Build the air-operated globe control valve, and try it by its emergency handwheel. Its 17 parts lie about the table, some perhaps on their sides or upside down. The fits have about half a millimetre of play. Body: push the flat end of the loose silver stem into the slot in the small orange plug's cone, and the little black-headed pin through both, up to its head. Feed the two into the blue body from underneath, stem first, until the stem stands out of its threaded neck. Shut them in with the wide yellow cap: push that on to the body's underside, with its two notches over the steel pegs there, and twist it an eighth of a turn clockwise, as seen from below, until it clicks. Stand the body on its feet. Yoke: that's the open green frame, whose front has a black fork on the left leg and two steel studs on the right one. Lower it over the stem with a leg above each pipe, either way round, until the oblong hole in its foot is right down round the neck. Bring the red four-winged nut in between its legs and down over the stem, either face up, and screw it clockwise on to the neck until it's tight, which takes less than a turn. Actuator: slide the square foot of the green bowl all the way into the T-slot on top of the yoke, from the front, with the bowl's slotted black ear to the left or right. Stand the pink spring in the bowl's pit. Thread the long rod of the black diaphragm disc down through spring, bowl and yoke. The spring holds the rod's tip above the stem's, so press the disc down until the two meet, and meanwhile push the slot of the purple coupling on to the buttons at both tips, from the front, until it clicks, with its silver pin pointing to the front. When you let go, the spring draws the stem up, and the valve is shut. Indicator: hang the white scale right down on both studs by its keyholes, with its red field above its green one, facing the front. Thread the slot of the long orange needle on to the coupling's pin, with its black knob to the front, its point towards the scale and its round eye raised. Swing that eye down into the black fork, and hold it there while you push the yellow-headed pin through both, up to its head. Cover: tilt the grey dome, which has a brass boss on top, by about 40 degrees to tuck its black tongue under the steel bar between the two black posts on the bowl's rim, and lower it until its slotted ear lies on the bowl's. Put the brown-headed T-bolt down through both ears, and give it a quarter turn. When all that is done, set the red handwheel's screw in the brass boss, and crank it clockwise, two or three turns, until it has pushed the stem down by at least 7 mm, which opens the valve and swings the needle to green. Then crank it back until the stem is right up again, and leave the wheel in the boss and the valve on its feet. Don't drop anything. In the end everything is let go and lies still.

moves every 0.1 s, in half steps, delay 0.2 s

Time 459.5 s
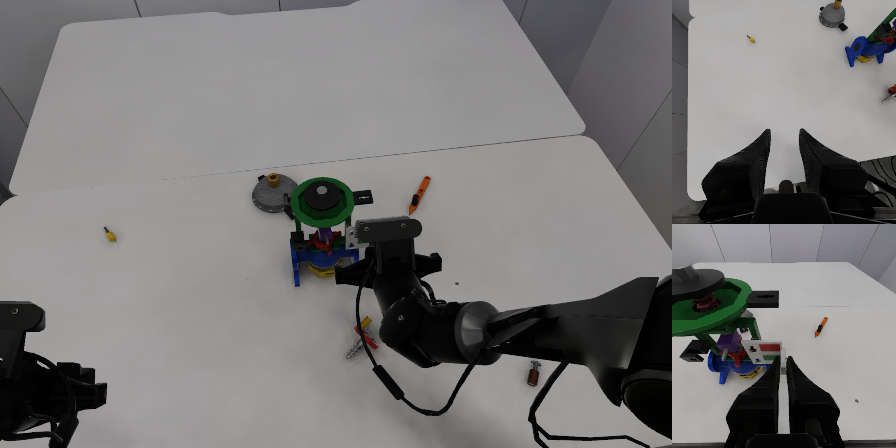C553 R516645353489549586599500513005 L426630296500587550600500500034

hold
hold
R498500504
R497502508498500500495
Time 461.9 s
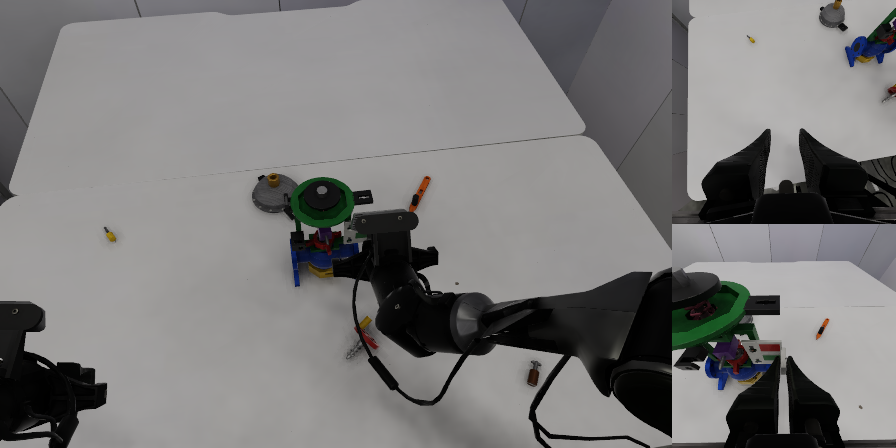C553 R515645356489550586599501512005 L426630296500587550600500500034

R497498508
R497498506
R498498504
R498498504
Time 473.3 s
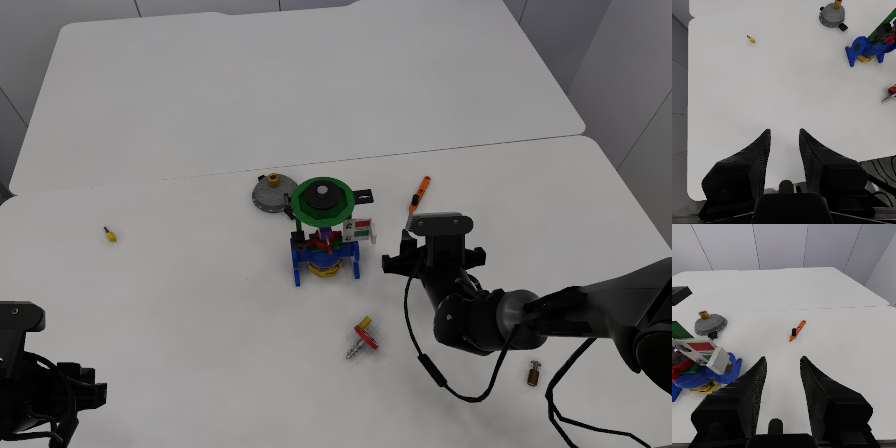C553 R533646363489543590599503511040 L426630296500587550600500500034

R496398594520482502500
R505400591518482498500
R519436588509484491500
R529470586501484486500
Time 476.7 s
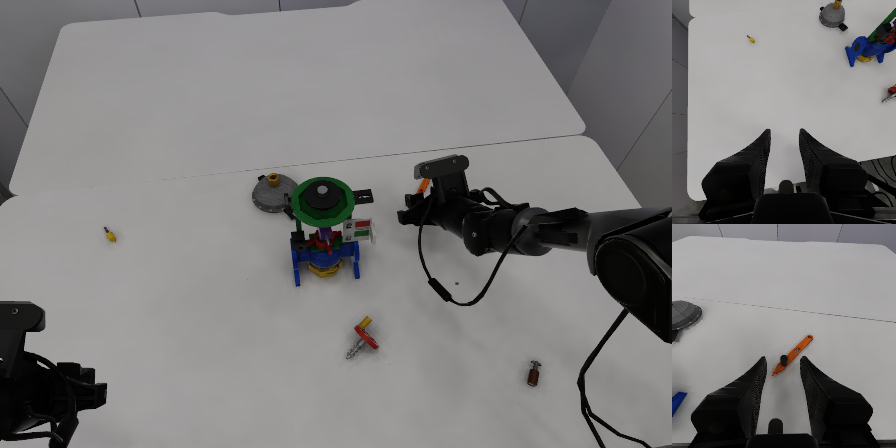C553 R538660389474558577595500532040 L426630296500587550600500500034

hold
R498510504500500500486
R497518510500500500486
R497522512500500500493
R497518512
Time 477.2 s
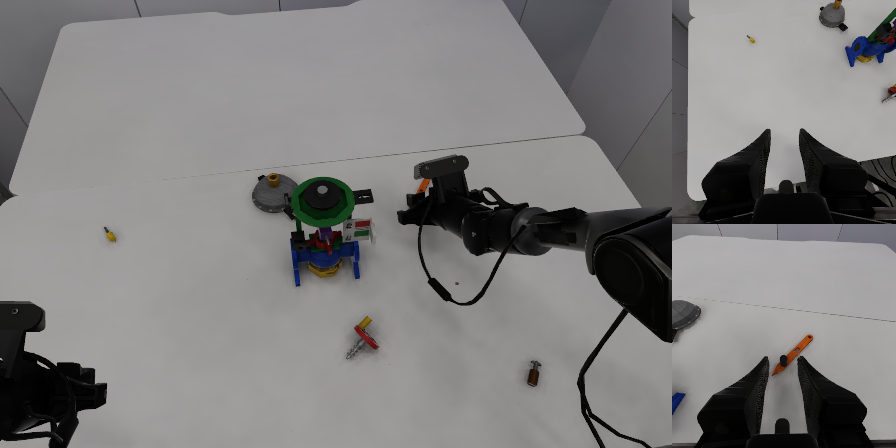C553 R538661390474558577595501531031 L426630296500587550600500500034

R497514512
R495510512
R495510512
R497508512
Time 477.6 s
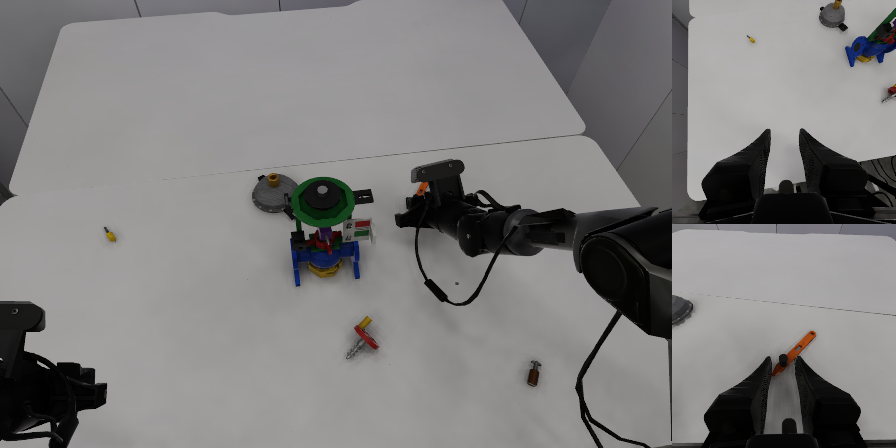C553 R538665391474559577595501531027 L426630296500587550600500500034

R497504510
R497498506
R497494506
R497492506
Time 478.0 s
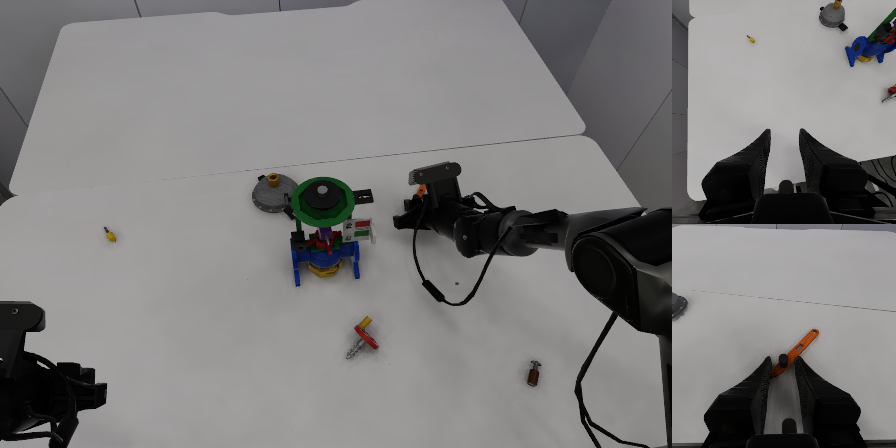C553 R537668392474560576595501531027 L426630296500587550600500500034

R497492506
R500492504
R498492504
R500496502
hold
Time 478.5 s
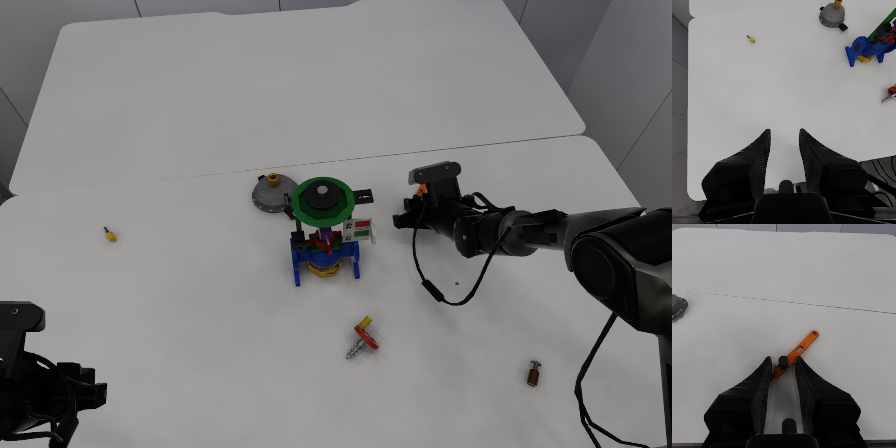C553 R537667393474559577595501531027 L426630296500587550600500500034

hold
hold
hold
R500500500500500500473
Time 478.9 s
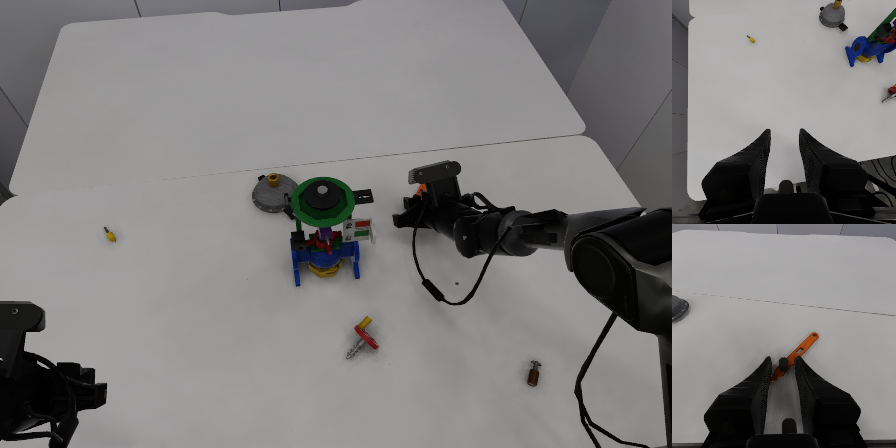C553 R537667393474558577595501531027 L426630296500587550600500500034

R500500500500500500473
R500500500500500500488
R500500500500500500491
R500500500500500500491
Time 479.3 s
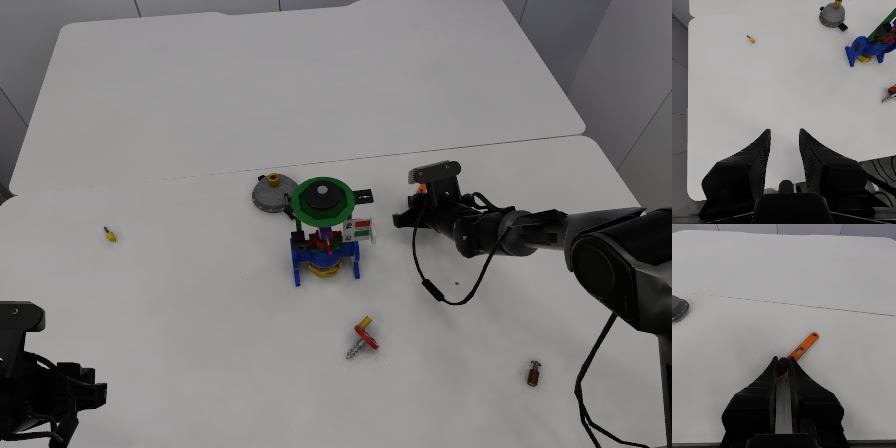C553 R537667393474558577595501531010 L426630296500587550600500500034

R500500498500500500491
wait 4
R501472490502500500490 L483498524494492501507
R504444480504498500490 L465494547488484503508
R505420474506498501490 L453490565485478505500
R502438482 L467494547490484503500
R497440488508496501490 L471500547492484503500
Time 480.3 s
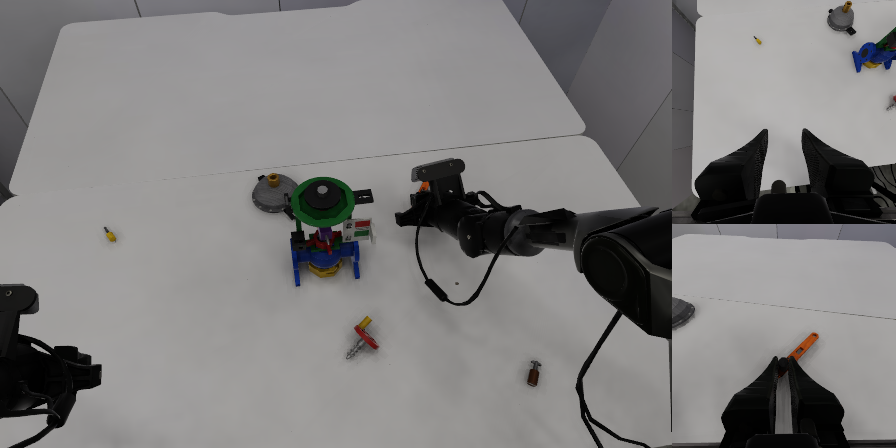C553 R538660391474556579595501531010 L422628302496589546600501508041

R495436487510496501490 L470506555489482505500
R495422487514496501490 L463506568489480507500
R495436493512496501490 L471506551491484505500
R495432491514496501490 L474510552493486505500
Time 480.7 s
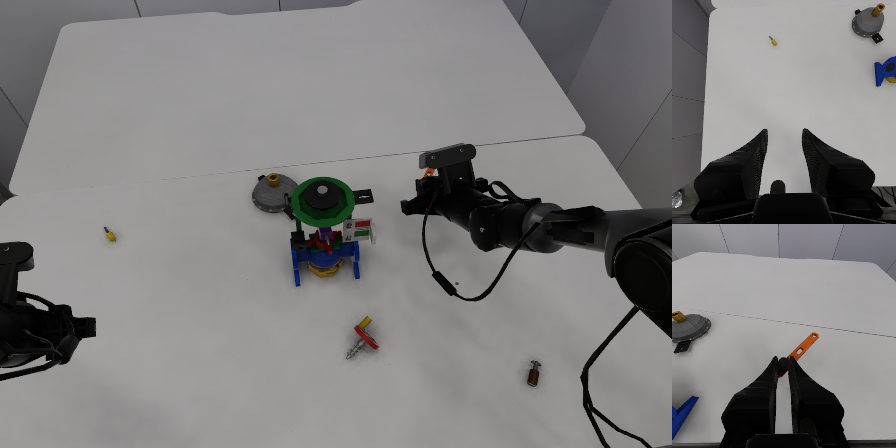C553 R538650390472552581595500532010 L417629310490591540599503516041

R495426487516494502490 L476514558493484507500
R495414485518494502490 L471516569493482509500
R493430489516496504490 L478512554495486508500
R493430485516496504490 L480516554497486508500
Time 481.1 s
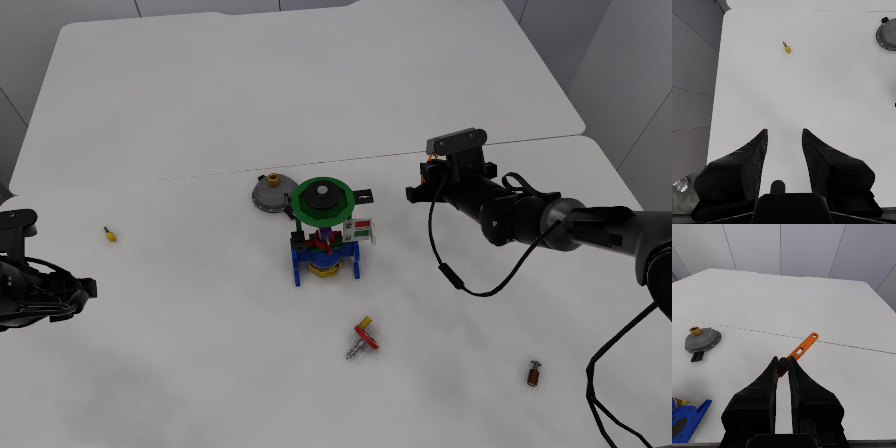C553 R538637388470543585594498535010 L411631321482592534596509527041

R496426481516496504490 L480520558497484508500
R496414477518494502490 L479526568497482510500
R494432481516494502490 L484520553497488508500
R494432477516494502490 L486522553499488508500
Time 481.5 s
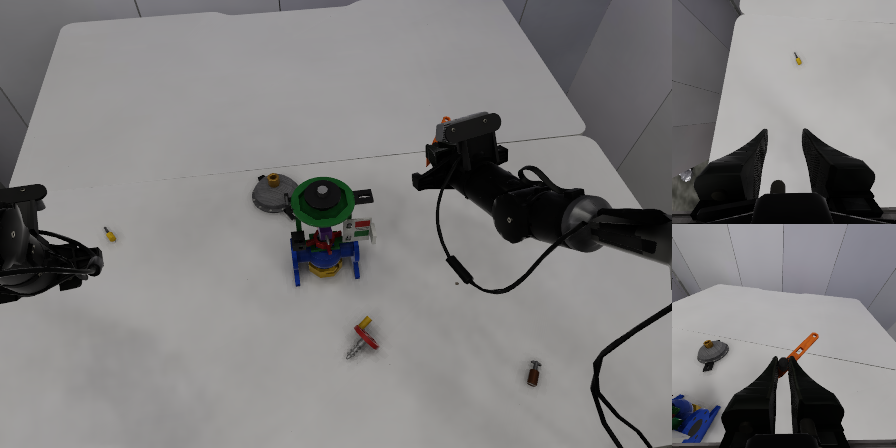C553 R539626387468536588593496535010 L408633330476592532593512534041

R495430471518494502490 L486526559501486510500
R494420465520492500490 L485532569501484510500
R493436473516494500490 L491526551501488508500
R489438467516492498490 L493528550501490508500
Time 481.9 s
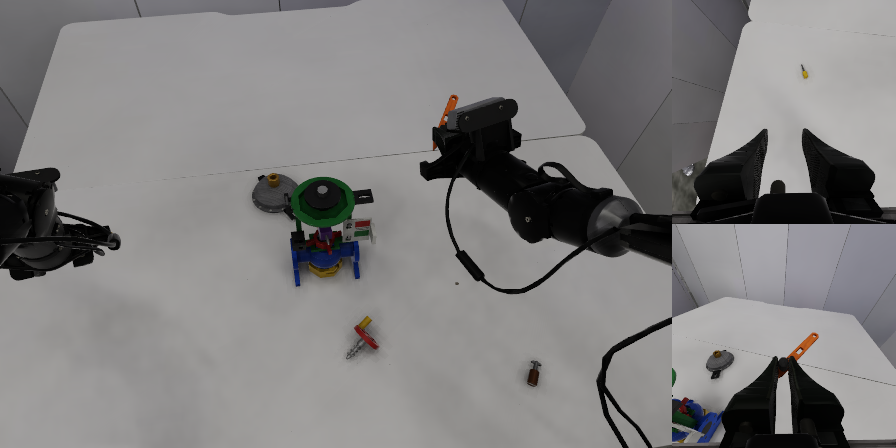C553 R539615383466527590593494537010 L405638340469591529590517541041

R488434459519490496490 L494532556503488510500
R487426450523488494490 L493540568505486511500
R488440463519490494490 L495530550503490508500
R484454460519488490490 L497534550505490509500
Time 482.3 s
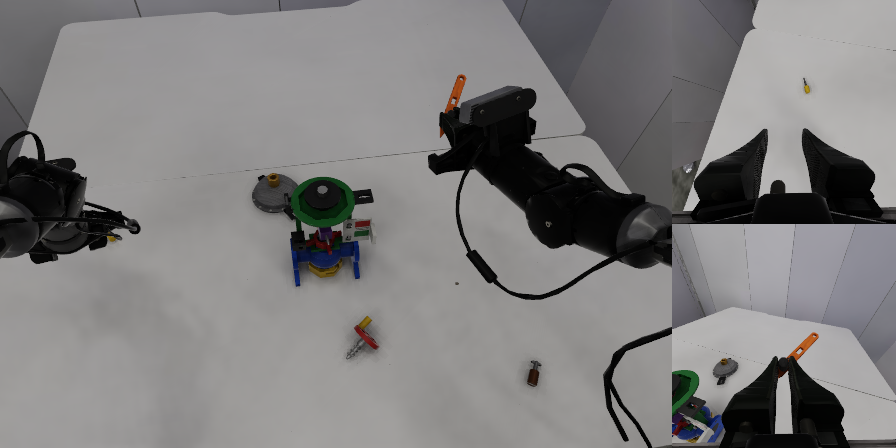C553 R539604378462519591591490540010 L403644350463589528586520548041

R481462454520488484490 L498538556507490511500
R478462445522486480490 L501548566509488513500
R480472462518488484490 L503534547505492509500
R479486466516488482490 L505536545507492509500
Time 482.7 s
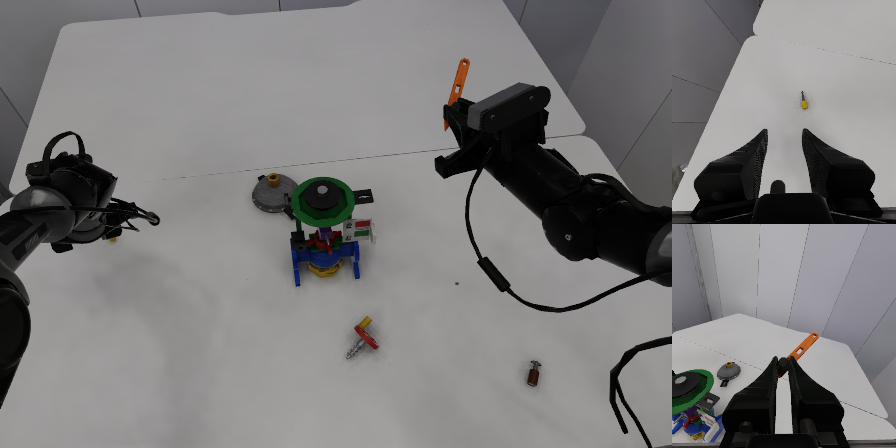C553 R537595370457511590587479544010 L402652360456585529581523554041

R475498465514488477490 L507540551511490509500
R470502459515486473490 L508550561513490511500
R477500469512490481490 L508536541509494509500
R471510467514486477490 L506516521506496505500
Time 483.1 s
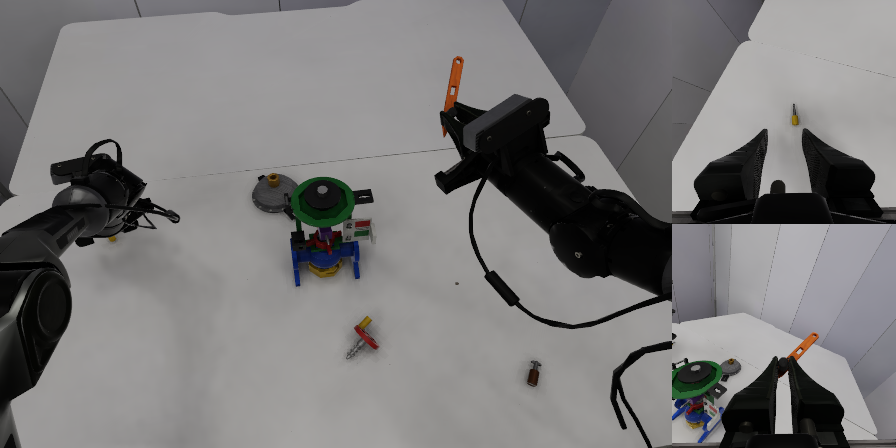C553 R535594366453509588582468547010 L402658367451582530577524559041

R464522458515484469490 L503498508
R457536451518480460490 L503494506
R453544449519478456490 L504496504
R455548451519476456490 L504496502
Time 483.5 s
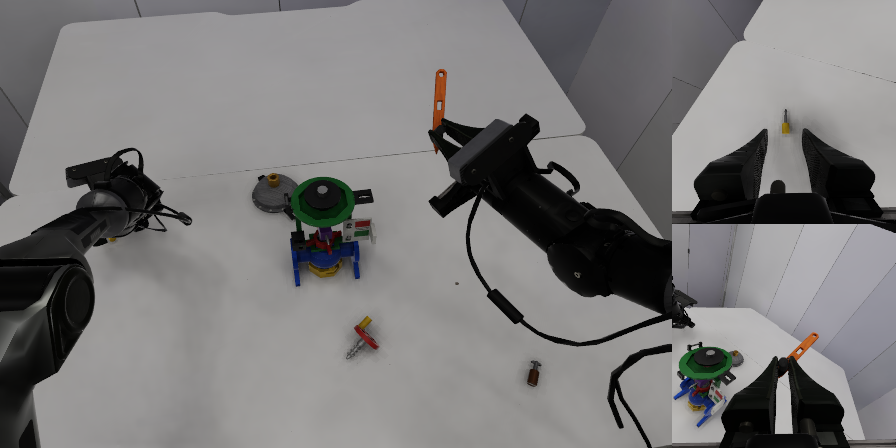C553 R530598359447510584570450551010 L402662371449580531575524562041

R455552453518474458490 L504496502
R455560453517474457490
R453568453515474457490
R455574451515474457490
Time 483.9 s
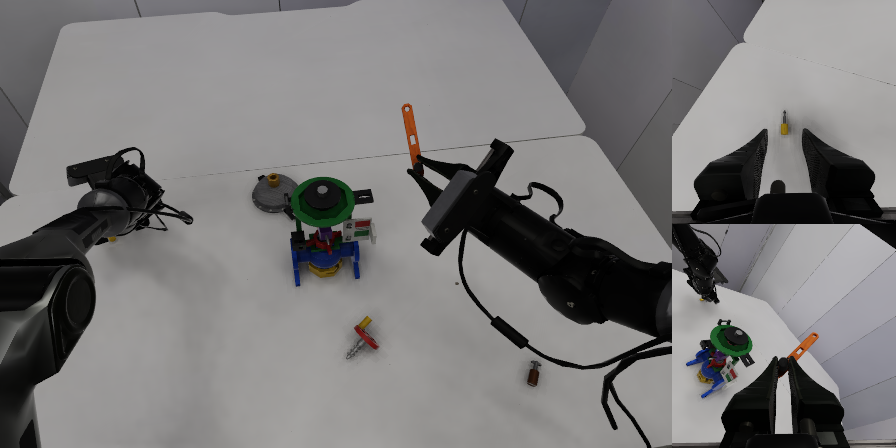C553 R524604352440515578552433553010 L403662371449580532575524562041

R457576449515472457490
R471552465511480473490
R473550465511480473490
R472554461513476471490
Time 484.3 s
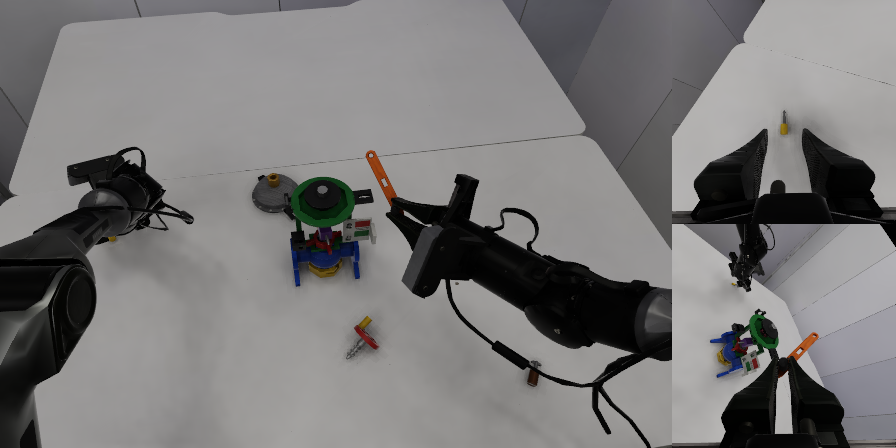C553 R517616344433525570524418552010 L403662371448580532575524562041

R467566452516472463490
R467570448518470462490
R469570451520468464490
R473566451520468464490
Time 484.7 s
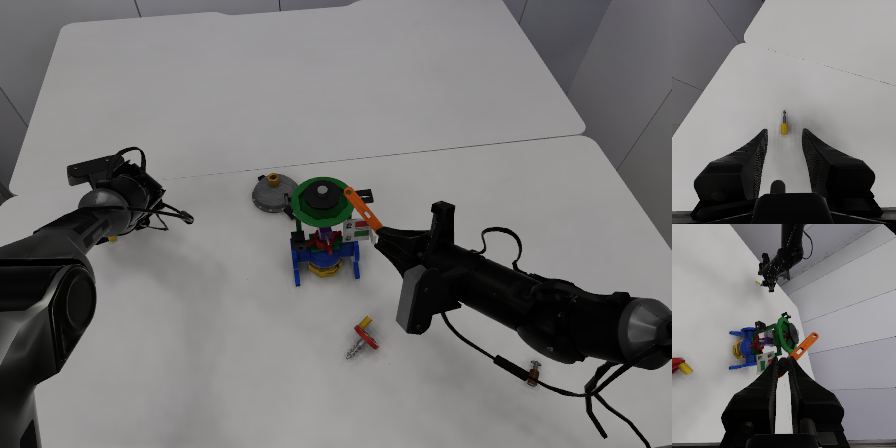C553 R514623338429530563506413548010 L403662371448580531575524562041

R475564455522466466490
R476562457524466466490
R475560467525466468490
R476558477527468471490
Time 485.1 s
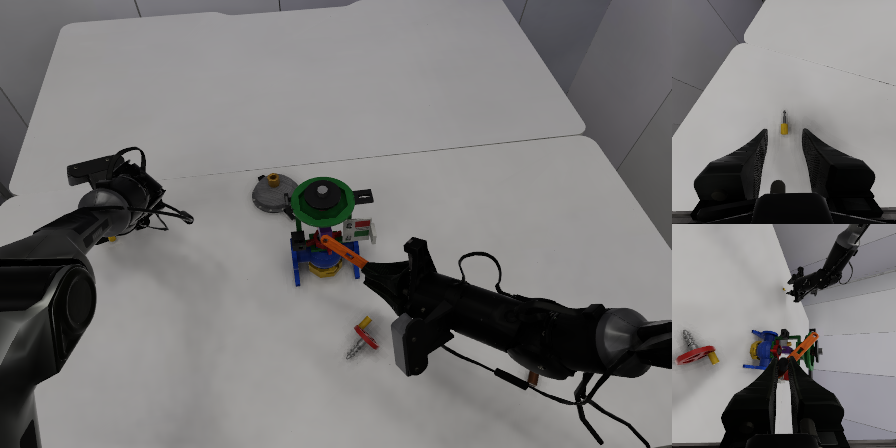C553 R510633331425538554481409536010 L403662371448580531575524562041

R475550511533470475490
R474540539536474482490
R480522542527482489490
R489512545521490496490
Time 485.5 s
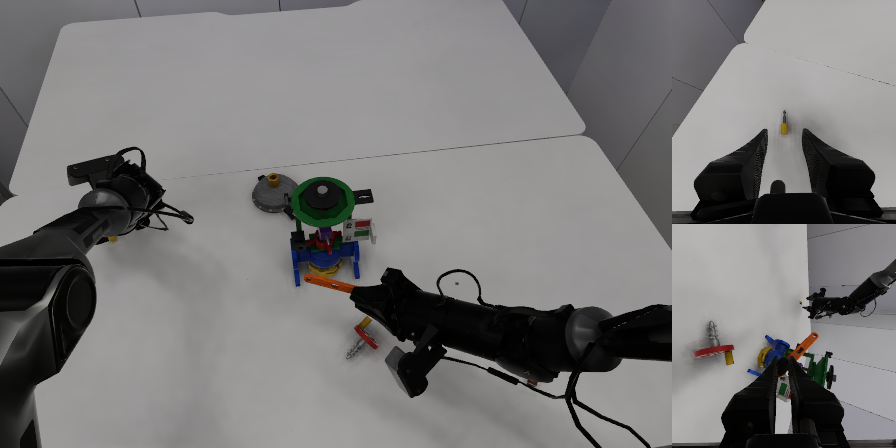C553 R506643329422542546461409517010 L403662371448580531575524562041

R495508546516494500490
R497506546514496499490
R498506540512498499490
R499504532510498499490
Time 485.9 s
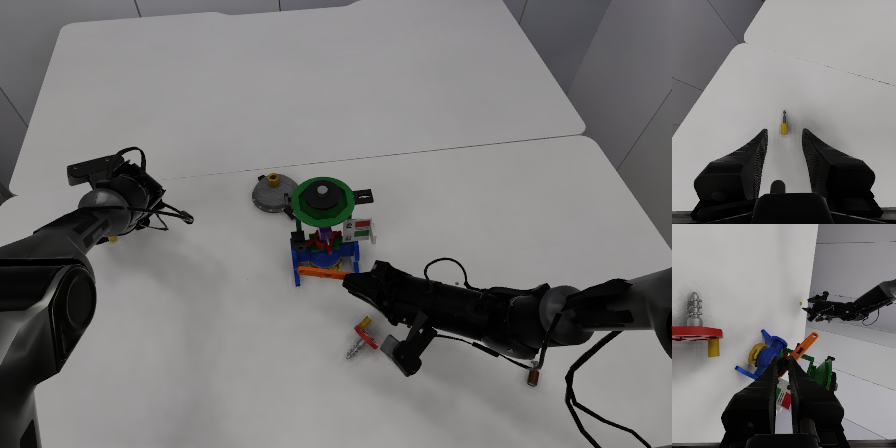C553 R505645337420538546458409502010 L403662371448580531575524562041

R499504526508498501490
R498504524506498501490
R498504522506498501490
R498504522
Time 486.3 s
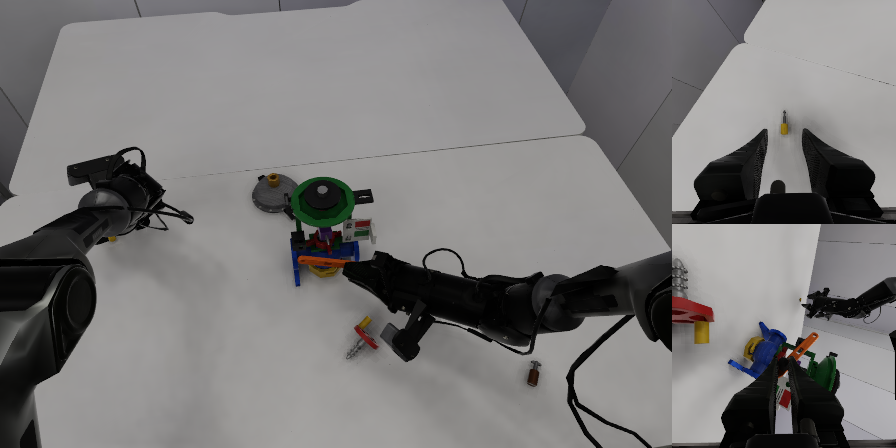C553 R505646341419536547458409498010 L403662371448580531575524562041

R500504522506500499490
R498504518
R499504512
R499502508
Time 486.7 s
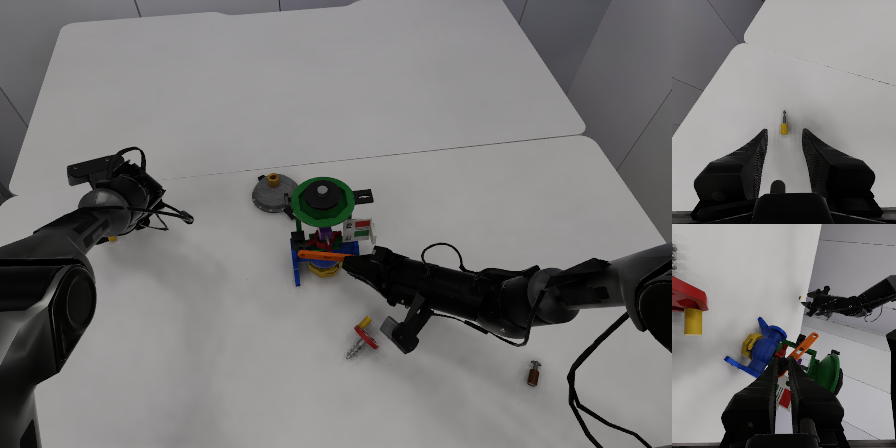C553 R505646344419535547458409495010 L403662371448580531575524562041

R499502506
R499502506
R499502506
R500500504
hold
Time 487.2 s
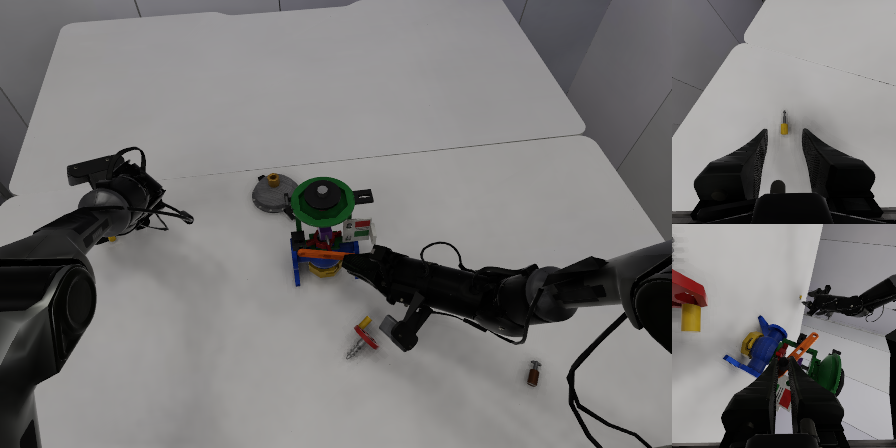C553 R504647345419535547458410495010 L403662371448580531575524562041

hold
hold
L496506500507500493486
L490512501516500486486
L488516501522500478493
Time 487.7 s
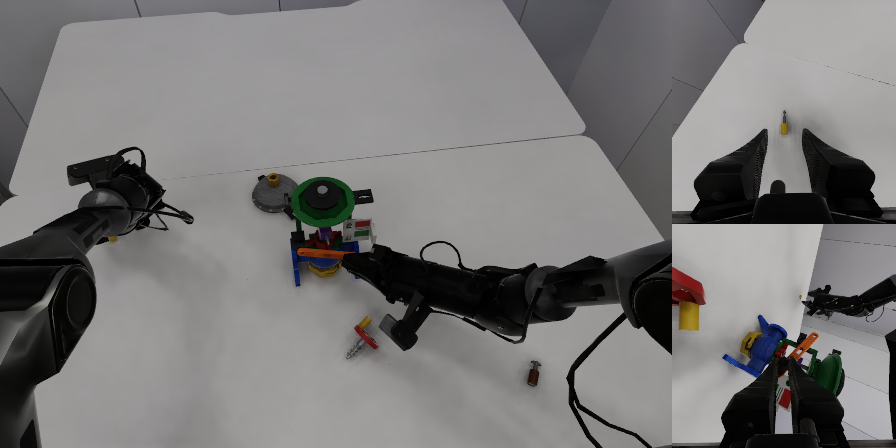C553 R504646345419535547458410495010 L403662371448580531575524562035

L484514502527498475500
L485512505522498480500
L489510507516498486500
L493512505511500491500
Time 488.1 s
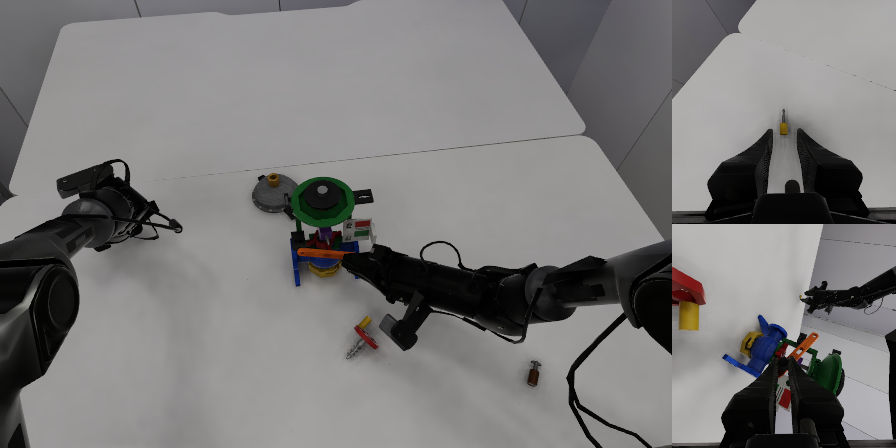C553 R504646345419535547458410495010 L401665371457581540576508564028

L493512505509500493500
L492518501507500493500
L492518501505500494500
L494518497
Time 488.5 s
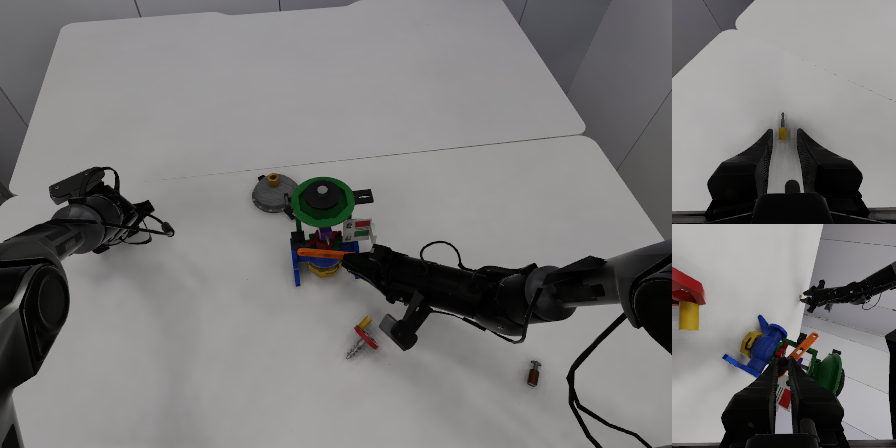C553 R504646345419535547458410495010 L401666373460580544576502565028

L496514498
L496510496
L496508496
L496508496
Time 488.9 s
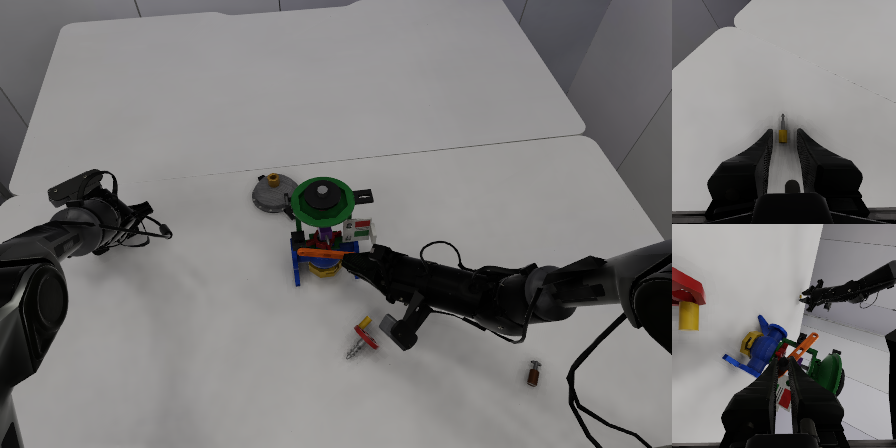C553 R504646345419535547458410495010 L400668373461580545576501565028

L496508496
L498506498
L498504498
hold
